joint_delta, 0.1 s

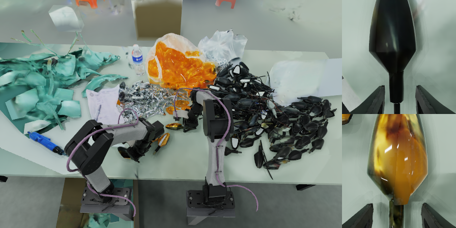R joints 7 127 90 -61 -21 -84, 368 -124 20, -17 34 -93, 99 3 -17, 48. L joints -41 96 53 -62 -14 -94, 181 124 48, -3 34 -94, 78 -58 -24, 30. Camera -163 -43 901, 57 0 -82, 3 -100 2

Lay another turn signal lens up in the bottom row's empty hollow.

R500500500500500500499 L504513482510513493501
